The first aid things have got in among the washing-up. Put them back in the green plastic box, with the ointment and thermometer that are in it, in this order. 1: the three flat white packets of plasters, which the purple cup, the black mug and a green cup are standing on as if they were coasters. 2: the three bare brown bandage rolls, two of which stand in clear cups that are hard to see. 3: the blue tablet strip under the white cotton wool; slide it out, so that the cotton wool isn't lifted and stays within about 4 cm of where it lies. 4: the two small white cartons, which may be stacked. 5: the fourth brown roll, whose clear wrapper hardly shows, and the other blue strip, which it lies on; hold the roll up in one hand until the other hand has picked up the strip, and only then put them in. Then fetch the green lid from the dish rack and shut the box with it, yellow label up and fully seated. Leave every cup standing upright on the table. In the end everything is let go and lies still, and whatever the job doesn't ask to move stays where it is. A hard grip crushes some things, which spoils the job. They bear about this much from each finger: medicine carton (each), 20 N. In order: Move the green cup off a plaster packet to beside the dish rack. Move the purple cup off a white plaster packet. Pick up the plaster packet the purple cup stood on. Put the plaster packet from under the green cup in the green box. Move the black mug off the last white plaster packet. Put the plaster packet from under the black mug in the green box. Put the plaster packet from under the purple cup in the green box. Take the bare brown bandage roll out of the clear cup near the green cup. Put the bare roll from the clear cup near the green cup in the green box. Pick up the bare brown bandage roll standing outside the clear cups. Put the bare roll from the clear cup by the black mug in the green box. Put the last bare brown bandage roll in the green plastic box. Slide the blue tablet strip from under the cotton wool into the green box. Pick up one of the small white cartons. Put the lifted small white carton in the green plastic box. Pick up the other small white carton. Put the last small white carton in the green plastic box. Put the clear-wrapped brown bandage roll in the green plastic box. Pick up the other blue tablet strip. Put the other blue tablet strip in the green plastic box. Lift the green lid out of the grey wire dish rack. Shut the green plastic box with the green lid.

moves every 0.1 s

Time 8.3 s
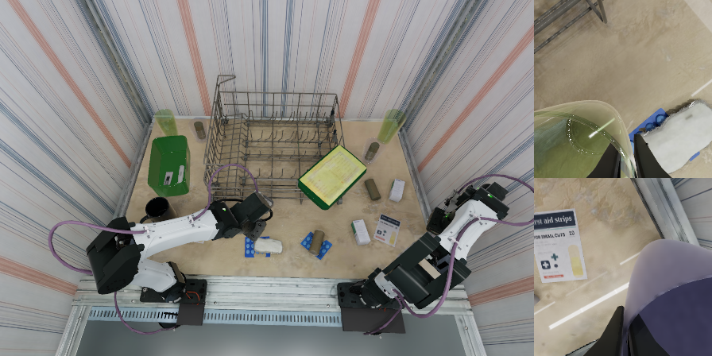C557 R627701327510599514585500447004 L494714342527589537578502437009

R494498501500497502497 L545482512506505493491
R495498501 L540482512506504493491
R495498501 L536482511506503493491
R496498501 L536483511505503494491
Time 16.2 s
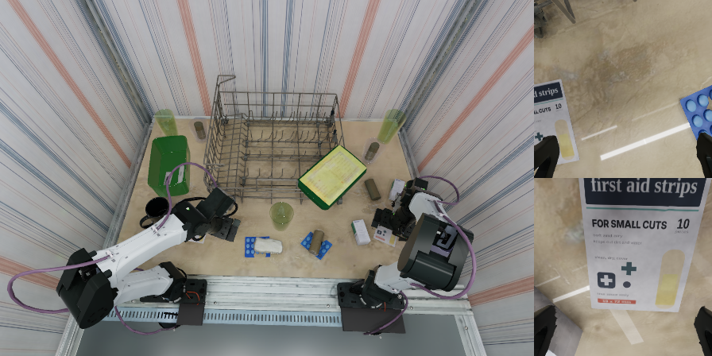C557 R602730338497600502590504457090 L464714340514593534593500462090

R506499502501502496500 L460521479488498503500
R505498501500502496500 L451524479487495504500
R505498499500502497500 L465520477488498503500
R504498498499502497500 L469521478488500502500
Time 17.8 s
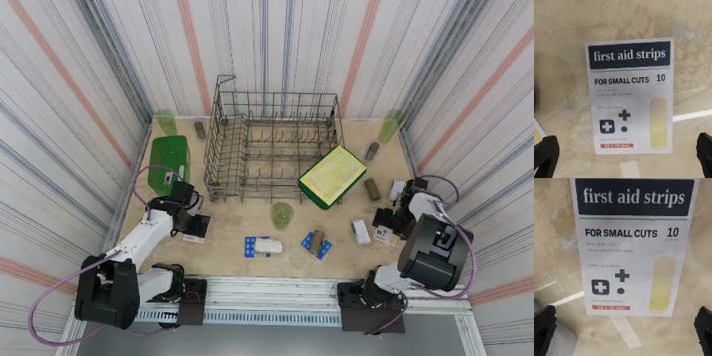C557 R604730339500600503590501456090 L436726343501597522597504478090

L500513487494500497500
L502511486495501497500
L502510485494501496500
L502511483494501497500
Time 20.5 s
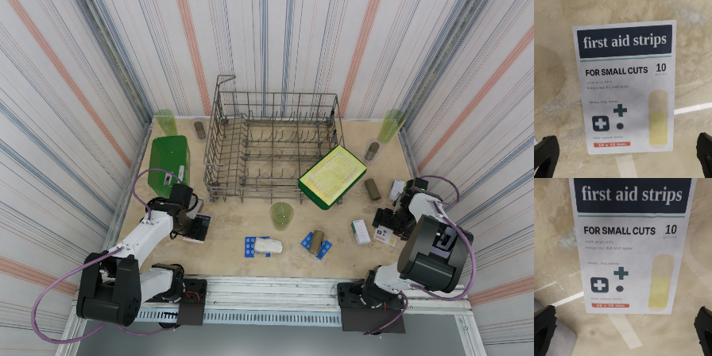C557 R604730338500600502589501455090 L436730340504598518597500477090

R506517505 L501518498499497500500
R506516506 L501515503
R505513508503500499500 L501510508503498500500
R506512509503500499500 L502509509503498500500
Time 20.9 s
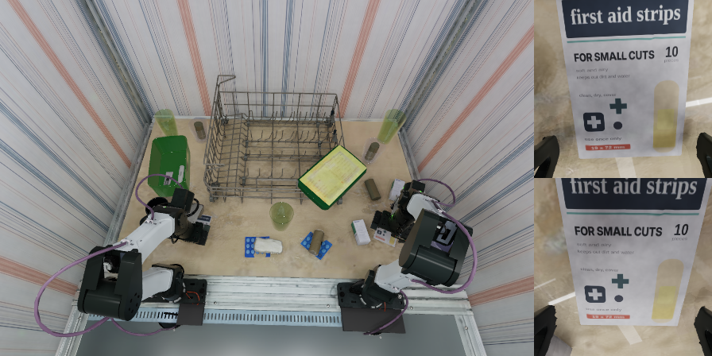C557 R604734338499600500589501455090 L436735338503599515598500479090

R506513508503500499500 L502510508503498500500
R505513507 L501511507503498500500
R505509507503500499500 L501508507503499500500
R506506508503500499500 L501507507
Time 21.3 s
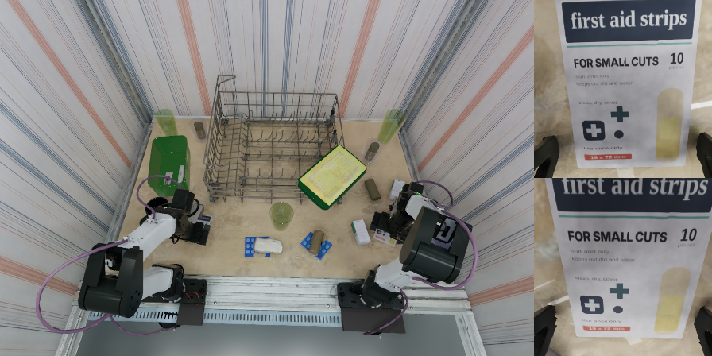C557 R604736338499600500589501455090 L436736339503599516598500480090

R505505507 L501507505
R505505506 L502507504
R505505506502500499479 L502507504501500500479
R505505506502500499479 L502507504501500500479
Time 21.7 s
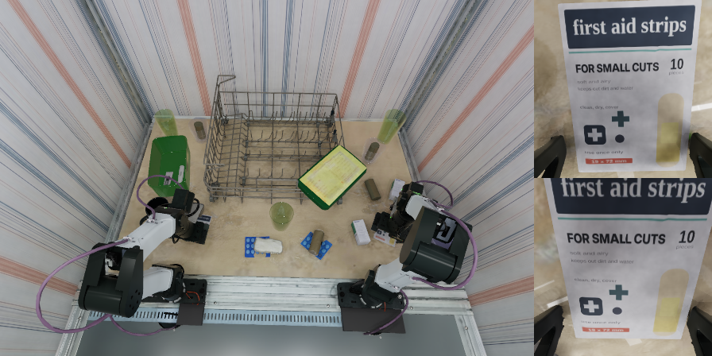C557 R604736338500600501589500455078 L436736340503598518598500480078

R504505506502500500489 L501507502500499500488
R504505506502500500495 L502505500500500500495
R504505507 L502505500
R504505507 L501505500
R504505507502500500506 L501505500500500500506
R504505507 L501505500
R504505507 L502505500
R504505505 L502505500
R502491502 L501492498
R501476500 L500479495
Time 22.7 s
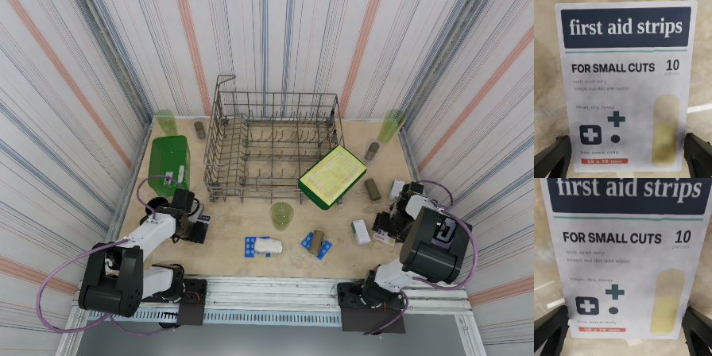C557 R604736338500600501589500455074 L436736340503598518598500480074

R497460501505499501500 L498462493
R493445502508499502500 L497446494502499500500
R486443505514496506500 L490437494506496501500
R479449504517494511500 L482435488508494503500
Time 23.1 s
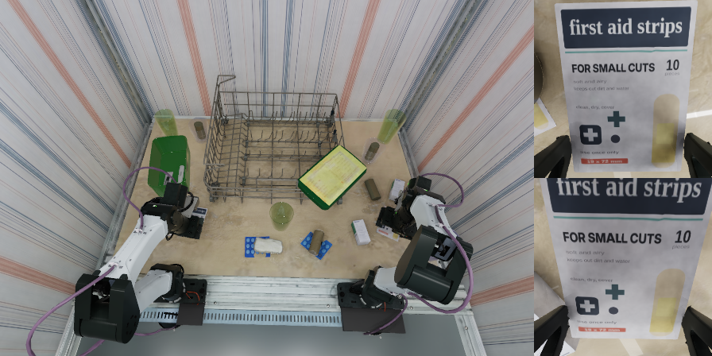C557 R603723338500600510590504457074 L435720340504597525598501483074

R472456504519492514500 L476437484509492505500
R470456507522491516500 L473437485510492506500
R468455511524490516500 L469444503508491506500
R468453512526490516500 L466451520506491506500
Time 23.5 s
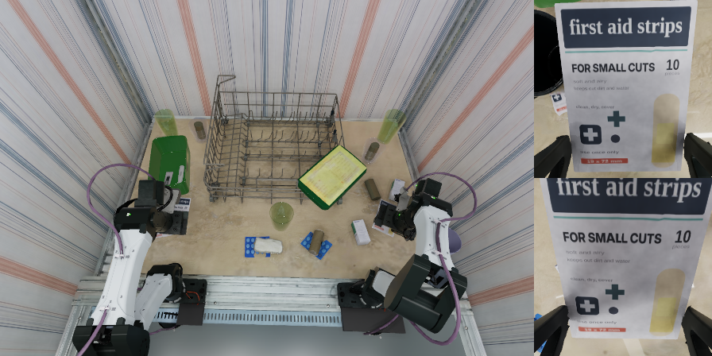C557 R595713338487595527591522465074 L427700338499593538600504494074

R470456513524490515500 L471467535500493504500
R473458513523491514500 L477483542494496502500
R475460513522492512500 L482491544492497500500
R477459513522492511500 L484493546494497500500
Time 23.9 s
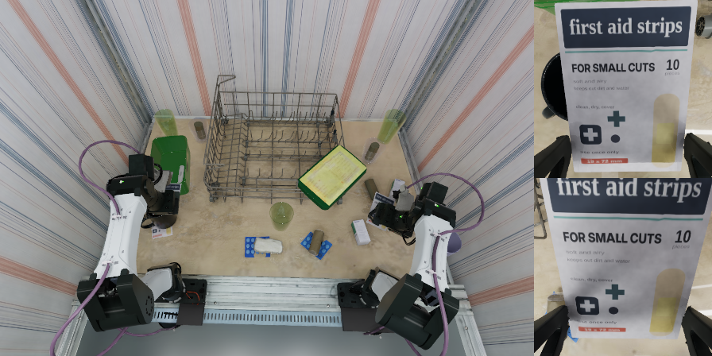C557 R588705340475587542589538476074 L420697350496596527600504500074

R477457513523492511500 L485493547496497500500
R478458513522492511500 L486494548497497500500
R478457513523493511500 L485497549496496499500
R477456513523493511500 L485499549496496499500
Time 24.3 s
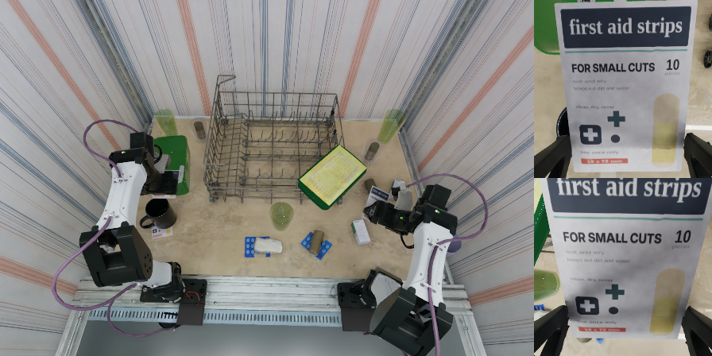C557 R582698341464577553586549487074 L417698365497598520600503502074

R478455512524493510500 L486500547496495499500
R477456513525493511500 L487504545495495499500
R477456513525492511500 L486507542493494498500
R478460512524493511500 L487509536493494498500
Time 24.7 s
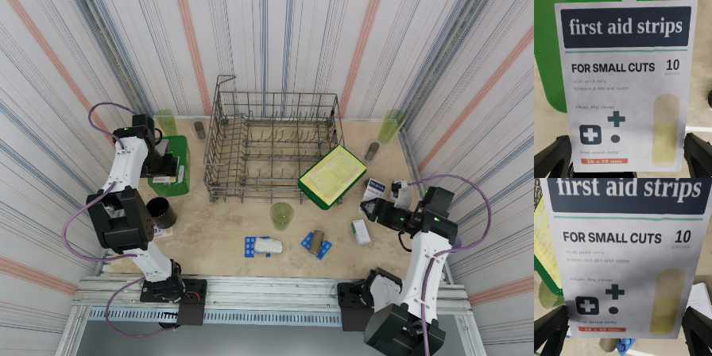C557 R577689343457564563583556500074 L413700380498599515600501504074

R475461511525492512500 L485515532492494498500
R471461509526491513500 L484519529491494497500
R475465509523492511500 L488516522493495498500
R475462508525491512500 L493511511495496499500
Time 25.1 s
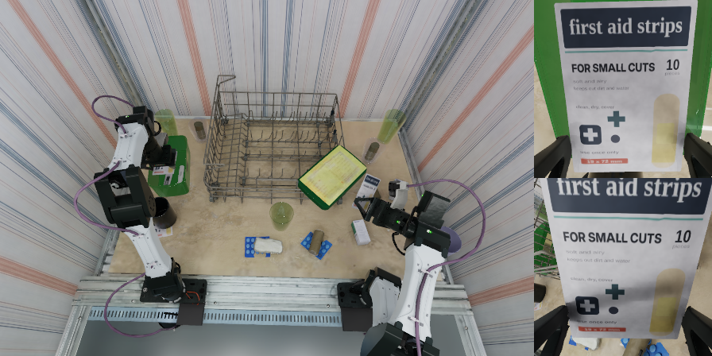C557 R570684345448548571577563514074 L409705390499600508600500508074

R473460508527491513500 L499503501497497499500
R468459506529490514500 L500499501498498499500
R465456505532489514500 L500499502
R466453504533490514500 L499499503
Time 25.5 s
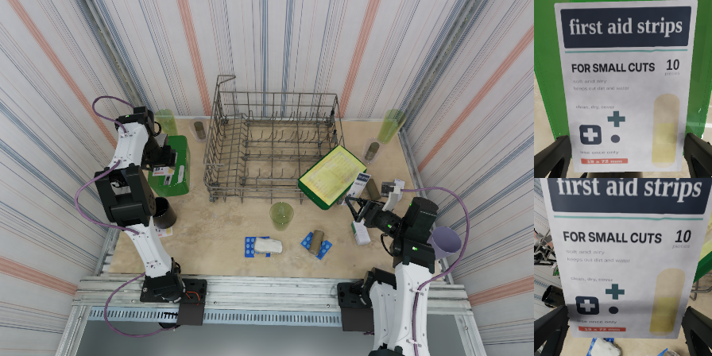C557 R560680345438526574567567532074 L409705389499600507600500508074

R467452503534490514500 L499500503
R469453502533489511500 L499500503
R471453501533488507500 L499500503
R472453499534486503500 L499501503
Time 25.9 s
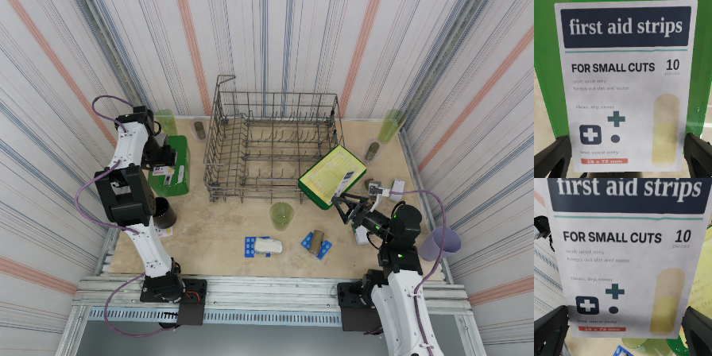C557 R549676346425505566553564555074 L409705389499600507600500508074

R472459497533485501500 L499502502
R470466494532483499500 L500503501
R468469490533482498500 L499503501
R467471487534481498500 L499503501
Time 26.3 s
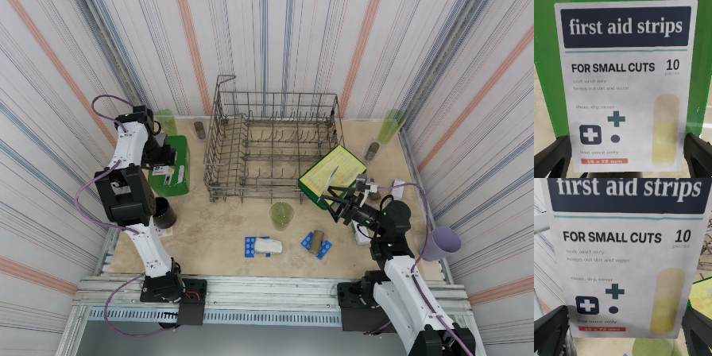C557 R539674347415496553543554573074 L409705389499600507600500508074

R466475484535480498500 L499503501
R466478482536479498500 L499503501
R466480480536479498500 L500503501
R468481479535480499500 L500502501
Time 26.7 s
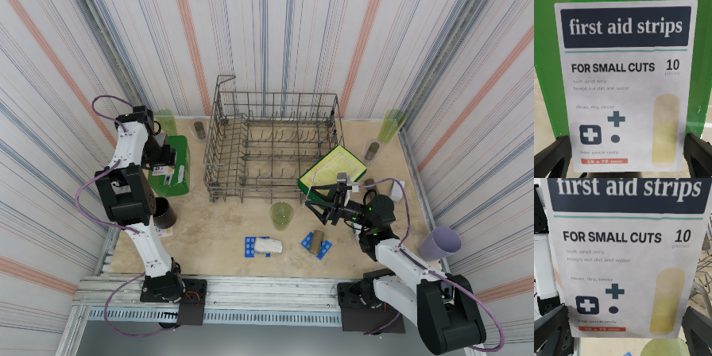C557 R528677345406493533528541587074 L409705389500600506600500509074

R472478480535481500500
R477476483533484502500
R481475487530487503500
R484475489527489503500
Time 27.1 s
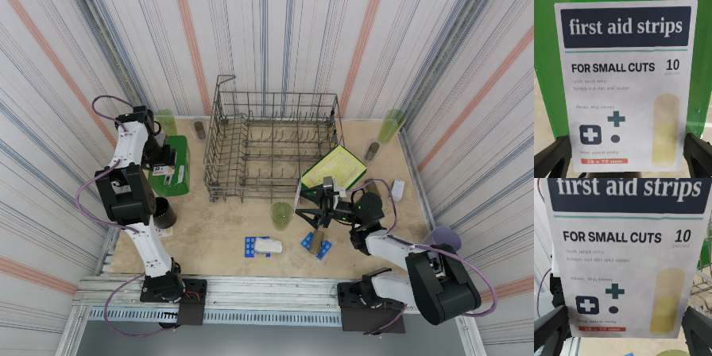C557 R521679342402492517514526596074 L409705390500600506600500509074

R487477491524491503500
R489479493521492503500
R490481493519493503500
R491482494518493503500
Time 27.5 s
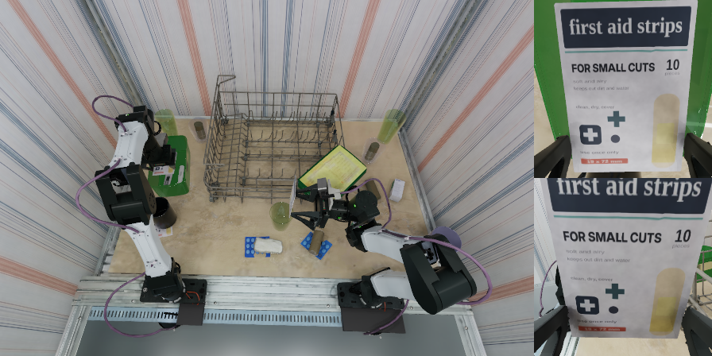C557 R517678340401491509507517598074 L409705390500600506600500510074

R491483494517493503500
R492483495516494503500
R494482496514495503500
R496481497513496504500
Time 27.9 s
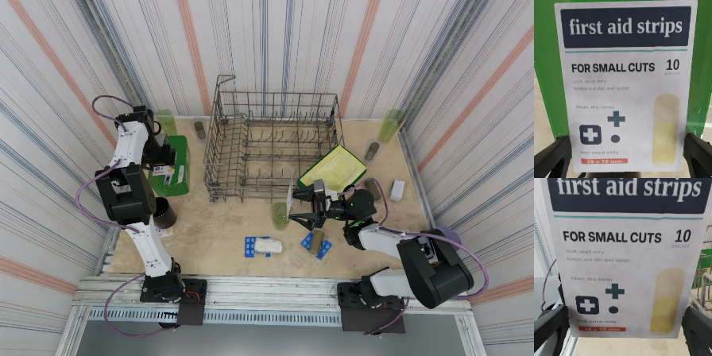C557 R516679339400492505504513599074 L409705390500600506600500510074

R497481498512497504500
R498482498511498504500
R498482498511498504500
R498482498511498504500
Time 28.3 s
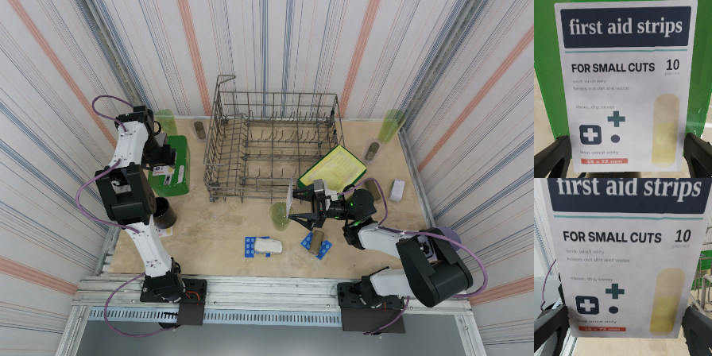C557 R515679339400491504503512599074 L409705390500600506600500510074

R498482498511498504500
R498483498511498503500
R498483498510498503500
R498483498510498503500
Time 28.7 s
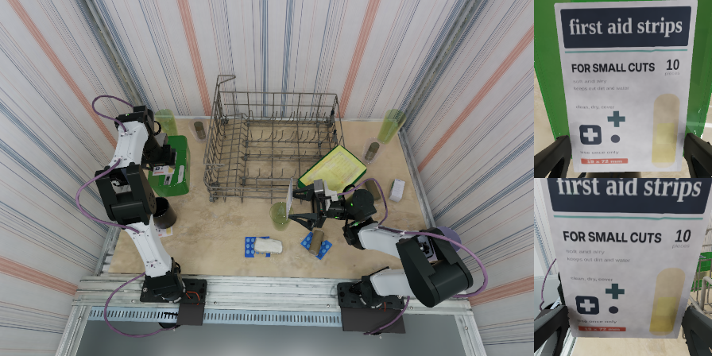C557 R515678339400491504503511599074 L409705390500600506600500510074

R498483498509498503500
R498483498509498503500
R498483498509498503500
R498483499509498503500
R498483498509498503500
R499485498508498503500
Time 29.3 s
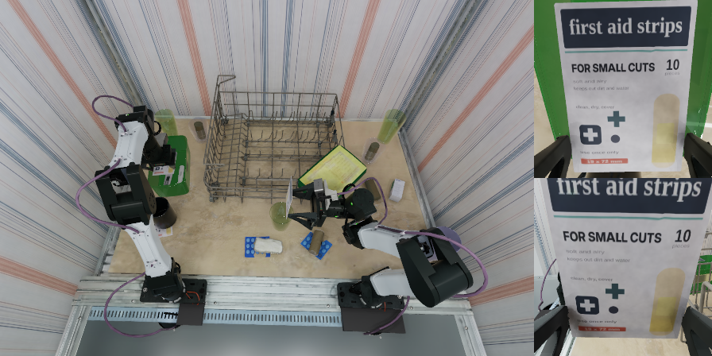C557 R515677339400491504503509600074 L409705390500600506600500510074

R499487498507498503500
R499487498507498503500
R499487498507498503500
R499488498507499502500
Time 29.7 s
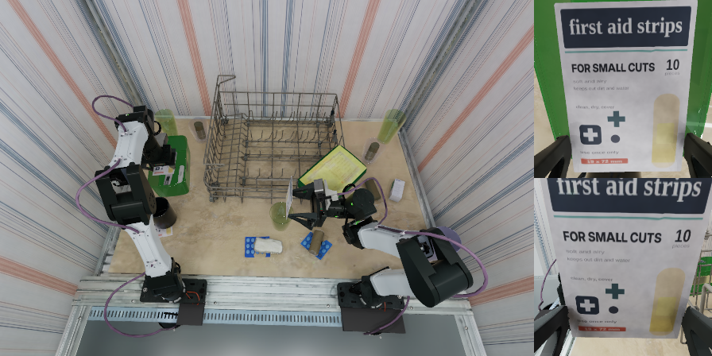C557 R515677339401490503502508600074 L409705390500600506600500510074

R499489499506499502500
R499489499506499502500
R500489499506499502500
R500489499506499502500
R499489499506499502500
R499489499506499502500 L500510500499500500500
R500489499506499502500 L500521500497500500500
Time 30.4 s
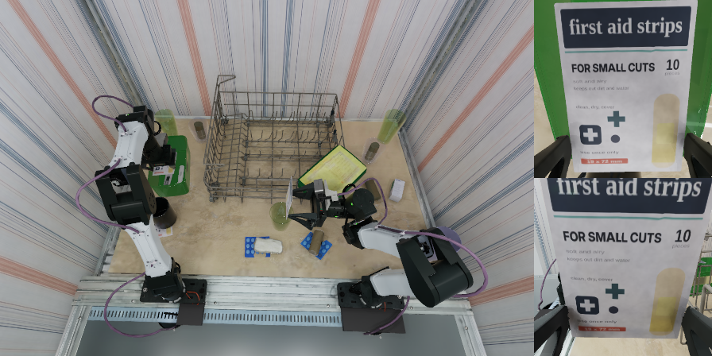C557 R515677339401490503502507600074 L409706390500600506600500510074

R500489499506499502500 L500532500495500500500
R499489499506499502500 L500541499494500500500
R499489499506499502500 L500543499494500500500
R500489499506499502500 L500540500495500500500
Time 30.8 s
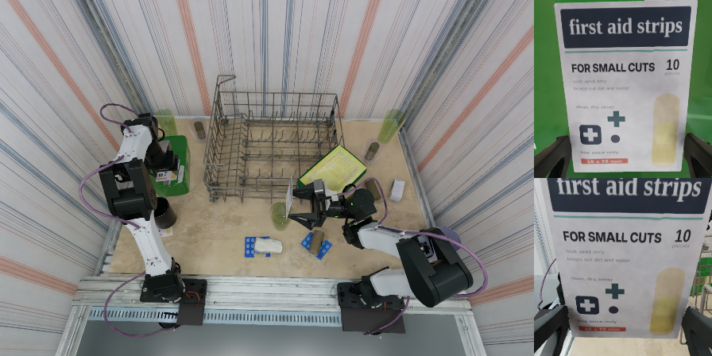C557 R515677339401490503502507600074 L409716389501600498599499510074

R500489499505499502500 L499532502
R499489499505499502500 L499528501
R500489499505499502500 L500519501
R499489499505499502500 L500513500
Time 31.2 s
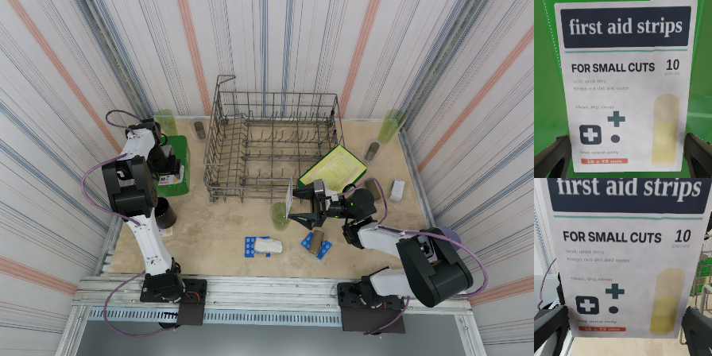C557 R515677339401490503502507600074 L409722389502600497599499510074

R500489499505499502500 L500509501501501501514
R500489499505499502500 L500509499500500501508
R499489499505499502500 L501508498
R499489499505499502500 L501508497
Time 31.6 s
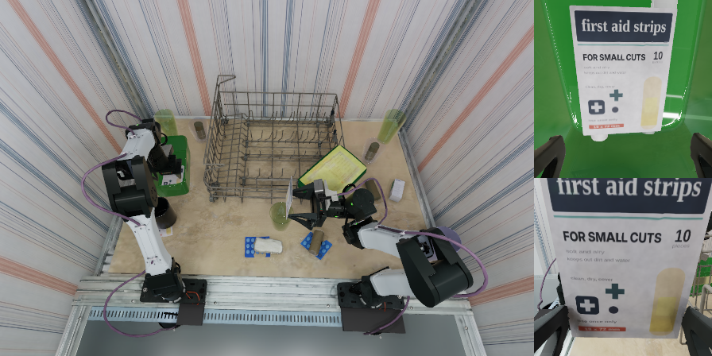C557 R515677339401490503502507600074 L409722390501600498599499510082

R500489499505499502500 L501508497
R500489499505499502500 L501508497
R499489499505499502500 L501508497
R500489499505499502500 L501494497501501501500
R499489499505499502500 L501481497502501502500
R499489499505499502500 L501457497505500502500
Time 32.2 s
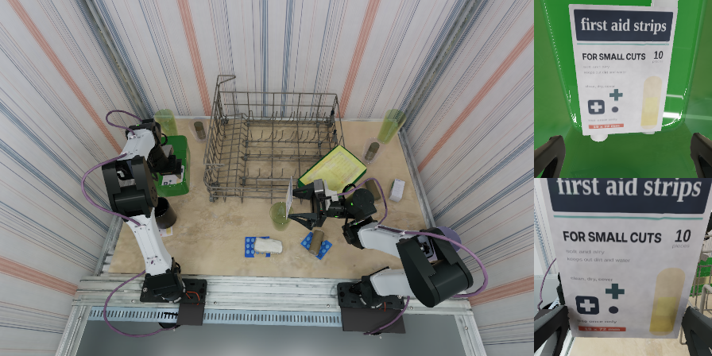C557 R515677339401490503502507600074 L409722390502600497599499510082

R500489499505499502500 L501434496507500502500
R500489499505499502500 L500429491508506503500
R500489499505499502500 L501435483507512503500
R499489499505499502500 L502457473502519503462
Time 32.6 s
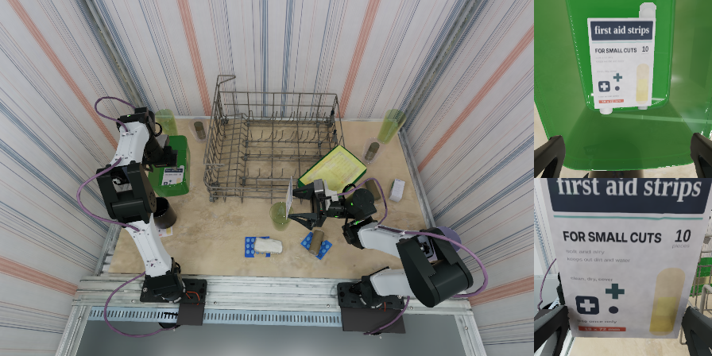C557 R515677339401490503502507600074 L409706389500600505600500505073

R499489499505499502500 L501473471498525503462
R500490499505499502500 L499485469497528503480
R500490499505499502500 L498490466496529504500
R500490499505499502500 L498490464497529504500
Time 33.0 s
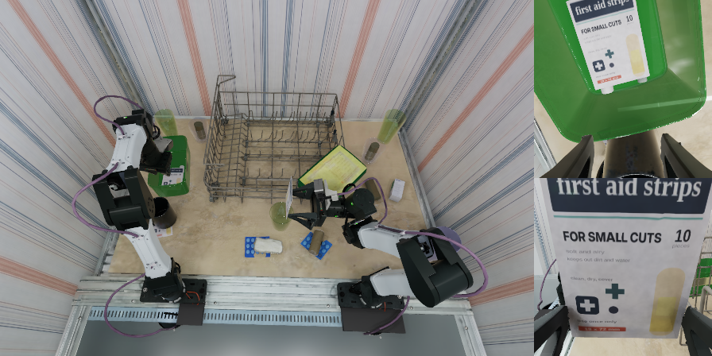C557 R515677339401490503502507600074 L410704382500600501598500481044

R500490499505499502500 L497488466498530505500
R500490499505499502500 L497488466499531505500
R500490499505499502500 L496489467499531505500
R500492499504499502500 L495490467499531506500
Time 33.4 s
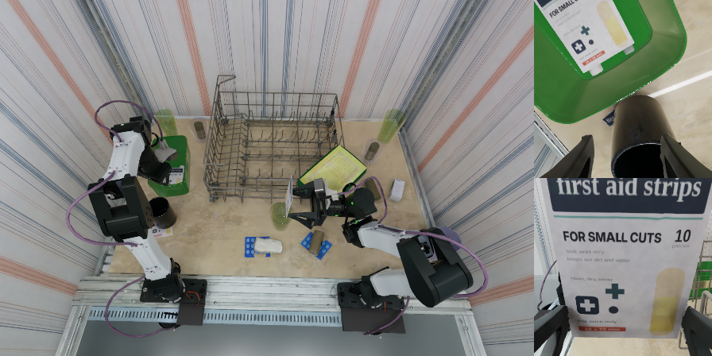C557 R515675339401489502501504600074 L410704373500600499589500455044

R500494499503500501500 L494491469499530506500
R500497499 L494492469499531506500
L494492470499531506500
L494493470499531506500
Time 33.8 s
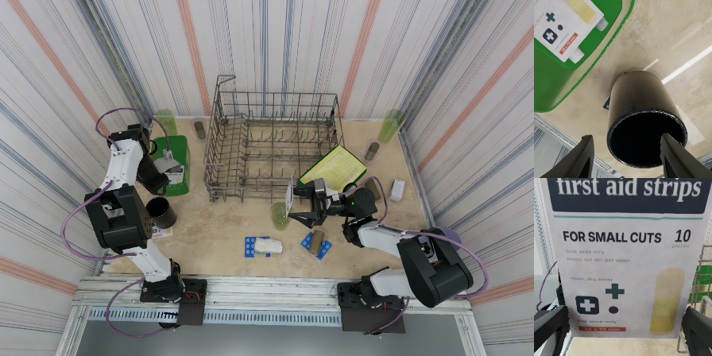C557 R515675339401489501501503600074 L410703365498600497573499432044

L494493471499531506500
L494495472499531506500
L494496473499531506500
L494499473499531507500
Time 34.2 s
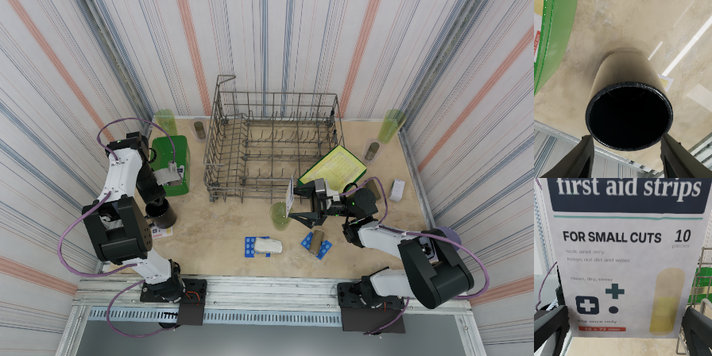C557 R515674339401488501501501600074 L410704357495600495552498414044

L494500474500530507500
L493502476500529506500
L493502480500526506500
L493502484500523506500
